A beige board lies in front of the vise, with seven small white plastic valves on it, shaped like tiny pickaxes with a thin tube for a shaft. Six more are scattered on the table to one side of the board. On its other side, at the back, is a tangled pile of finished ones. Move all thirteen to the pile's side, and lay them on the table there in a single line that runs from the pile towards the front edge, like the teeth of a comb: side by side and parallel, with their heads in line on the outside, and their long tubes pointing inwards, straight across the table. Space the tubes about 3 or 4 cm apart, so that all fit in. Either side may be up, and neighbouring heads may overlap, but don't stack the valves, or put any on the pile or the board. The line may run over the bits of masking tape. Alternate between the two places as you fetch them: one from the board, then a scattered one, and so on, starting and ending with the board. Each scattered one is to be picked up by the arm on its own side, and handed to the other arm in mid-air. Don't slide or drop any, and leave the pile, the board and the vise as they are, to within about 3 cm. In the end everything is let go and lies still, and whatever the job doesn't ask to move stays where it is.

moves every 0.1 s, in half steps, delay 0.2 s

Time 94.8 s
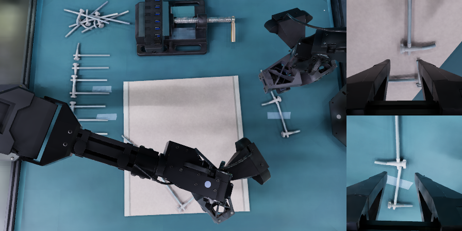C577 R558679309502600500595499532030 L508685251494600501547504412029

L513472498499500493500
L510476499
L505482498
L504484497
L503486499
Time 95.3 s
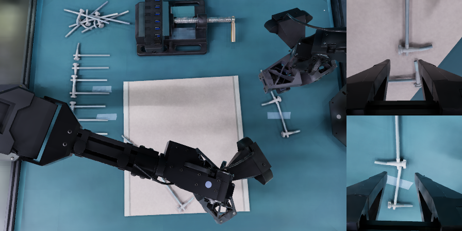C577 R558679309502600500595499532030 L509683250495600501547503412029

L501486498
L501488498
L501492498
hold
hold
hold
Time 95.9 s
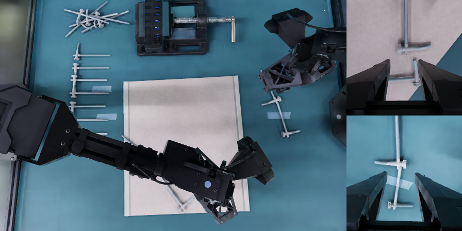C577 R558679309501600500595499532030 L509682250497600501548502412029

L506510501
L515520506
L519548511
L522578517
L516586516
L511576518502500505500
L505562516
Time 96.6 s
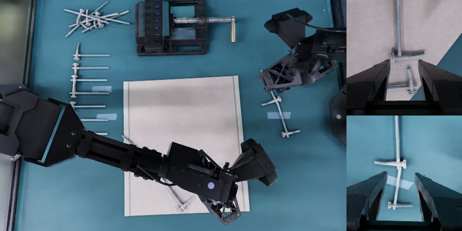C577 R558679309501600500595499532030 L513687250499600500547501412029

L501554514
L498546512
L497544514501500507500
L494540515501500507500
L494538515501500507500
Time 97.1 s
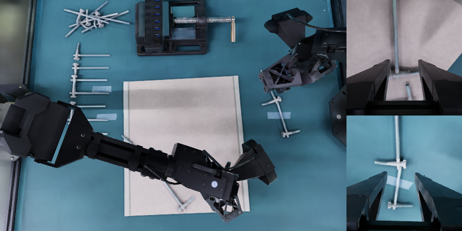C577 R558679309501600500595499532030 L514692250500600500547500412029

L494534515502500505500
L490534513502500508500
L490534513502500508500
L491534516502500508500
L493526512
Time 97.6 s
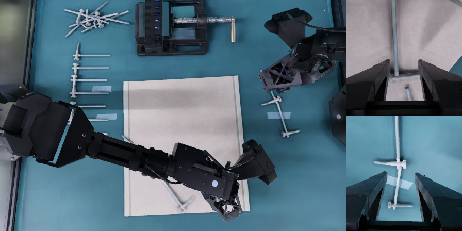C577 R558679309501600500595499532030 L514693250499600500547500411029

L495518509
L496510503
L498506499
hold
hold
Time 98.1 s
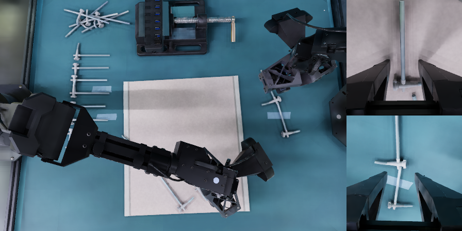C577 R558679309501600500595499532030 L514696252497600501547502412029

hold
hold
L499500497500500500470
L499500497500500500470
L499502497500500500484
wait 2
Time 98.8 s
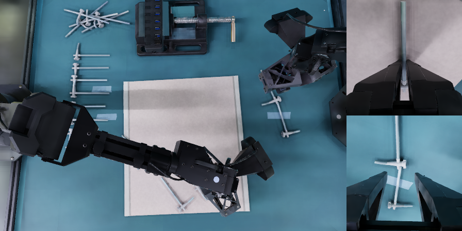C577 R558679309501600500595499532030 L513696253496600501547503412002

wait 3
R493508508
R490516517500502500500
R483538534 L498484499
R475556548 L496472500
R475562544 L469438503500504500499
R481562533 L441406506499508497499
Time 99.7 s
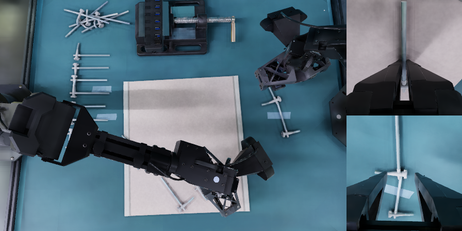C577 R555685314502600500595498532030 L513696253496600501547503412002

R487550518 L405392510498516495499
R493538512 L378404514497520494499
R497526505 L359432514498524495499
R502520501 L351454517498524495499
R505514498 L345472518499526497499
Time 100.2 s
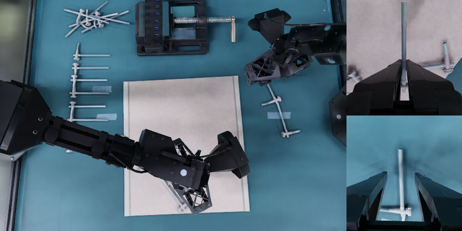C577 R552695319501600500595499531030 L491682256495600501537503407002

R506510497 L344482520499526497499
R508508498 L344492520499528497499
R509508496 L345498523499528497499
R509506496 L349504523501530498499
R509506496 L355510521500530500499
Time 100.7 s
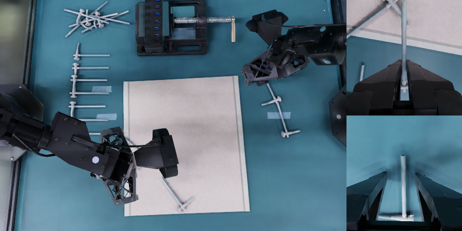C577 R552697319501600500595499531030 L461679260497600501519501402002

R509506496 L382520518502528501499
R511506497 L407528514502522501499
R509504496 L447546509502512501499
R506504497 L475560504501506503499
R504502497501500498470 L491566504
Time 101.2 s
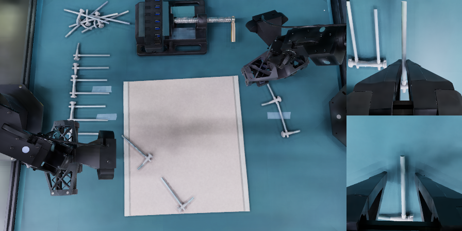C577 R552697319501600500595499531030 L434682264498600501499501400002

R503500499500500500470 L491570504
R503500499501500498484 L494558503
L494544503
L493532505
L491526504
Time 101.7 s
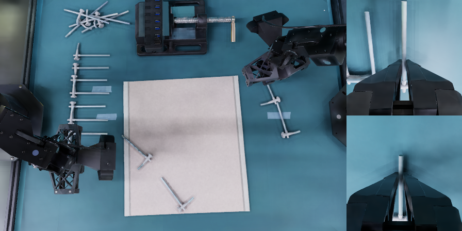C577 R552698319501600500595499531003 L434693263499600500498500400002

L491518504
L490512506
L490510506
L490510506
L493510505
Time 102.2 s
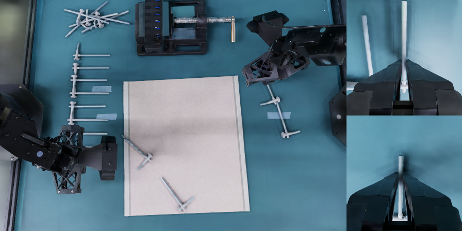C577 R552698319501600500595499531003 L434695263499600500498500400002

L491508504
L494508503
L495504502
L497502501
hold
hold
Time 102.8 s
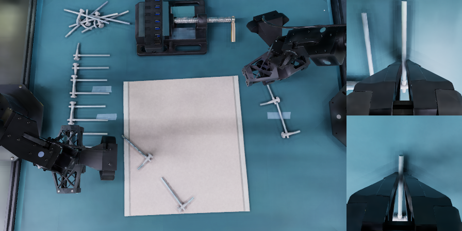C577 R552698319501600500595499531003 L433696264497600501498501400002

R503488499 L499500502500500500520
R501474498 L499500502500500500520
R491434495502492508498 L502484501501500498513
R477398492506486517498 L504468500
R453376482514470536498 L517426507494498483500
R434368470522456551498 L534392512485496469500
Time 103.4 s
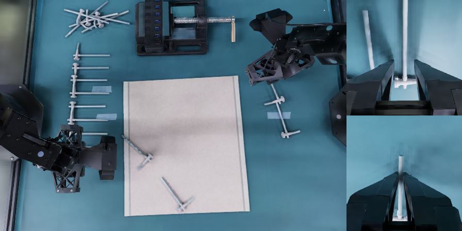C577 R554690318500600501594499534003 L432695265496600502497502400020

R420380459530444565498 L562382528480494438500
R414396454533440572498 L580390545478492417500
R414418449537438576498 L589414557483494401510
R413430446541440578498 L594432565489492393510
R411440443543446579498 L594448565498492393505
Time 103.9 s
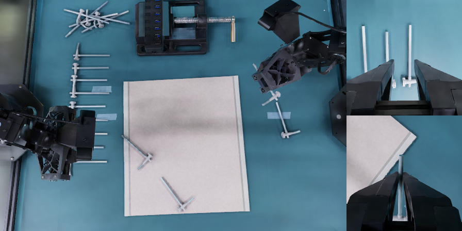C577 R537667311453587512566525571003 L444674271541591489498490401024

R439460461528466552498 L563466543502492428500
R439462457529464555498 L557470534504494436500
R458474472521476537498 L544478527506496448500
R439468461527474550498 L557476537507492442500
R455478470519484536498 L550480533508492449500
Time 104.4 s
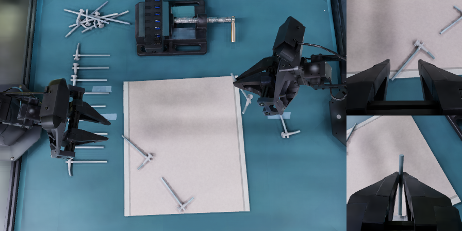C577 R524658303419558511531526591003 L458667280583555491495491400029

R439470461524480550498 L558478535509492443500
R456478475517488535498 L551478531509494448500
R435470465523484545498 L562476533511492449500
R410464456529482558498 L576474532513492448500
R397460455528486557498 L571474524508494461500
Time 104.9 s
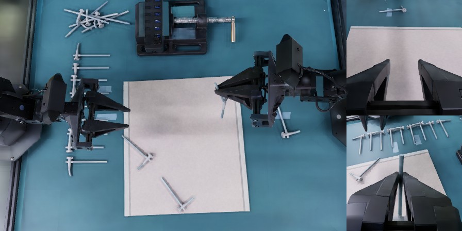C577 R513653298405529507512515598003 L469664287598520498498499400029

R400456462521490549498 L553480516504496477500
R424468476511494529498 L530486508502498488500
R446474486505496516498 L516488504502500492500
R469478490501498510498 L509486505501500494500
R482478492501498507498 L506488506
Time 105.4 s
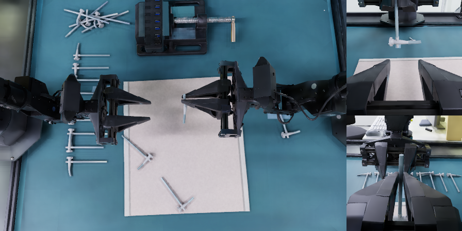C577 R495649292400500502502500600003 L480662290600501501501504400029

R489480491499498506498 L504490505
R491482492499498506498 L504490505
R491482492499498506498 L503490502
R492480491499498506498 L503494502
R493486492 L502496501
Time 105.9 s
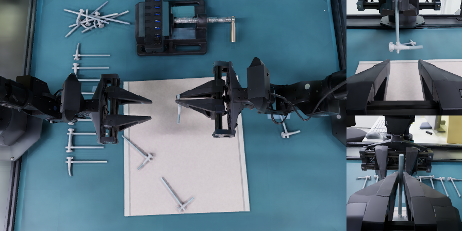C577 R494648292400499502502500600003 L481661290600500501501504400029

R497490494
R499494497
R498496499
hold
hold
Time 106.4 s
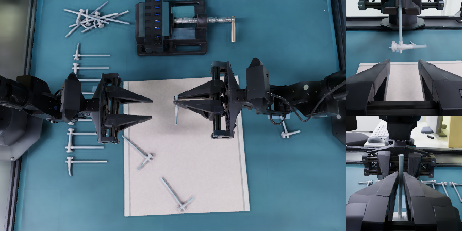C577 R493647291400497501501500600003 L481661291600499501501504400029

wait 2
L512490502
L525482505
L547472506
L563466506
L560472504
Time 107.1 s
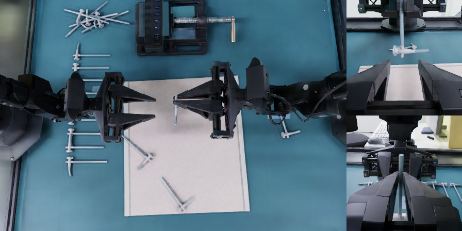C577 R493647291400497501501500600003 L484659291600499502502504400029

L549480502
L534488501
L524498502
L515502502
L508502502
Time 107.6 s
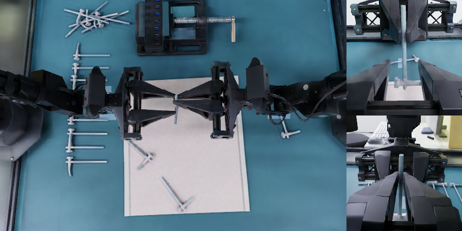C577 R493647291400497501501500600003 L495654292600498502502505400029

L504502500
L503502499
L503502499497498501470
L503502499497498501470
L502502497497500501484
